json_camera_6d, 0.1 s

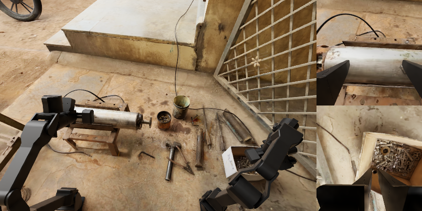R 496 240 694, 29 63 72, -95 30 11, 8. L -373 34 720, 3 -18 98, 100 4 -2, 86. Camera 863, 1 -62 -78
{"right": {"position": [0.496, 0.240, 0.694], "rotation": [0.148, 0.717, -0.682, -0.947, 0.302, 0.111], "gripper": 0.008}, "left": {"position": [-0.373, 0.034, 0.720], "rotation": [0.037, -0.982, -0.184, 0.999, 0.041, -0.018], "gripper": 0.086}}

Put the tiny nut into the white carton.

{"right": {"position": [0.497, 0.244, 0.700], "rotation": [0.149, 0.717, -0.681, -0.947, 0.303, 0.111], "gripper": 0.004}, "left": {"position": [-0.373, 0.034, 0.720], "rotation": [0.037, -0.982, -0.184, 0.999, 0.041, -0.019], "gripper": 0.086}}
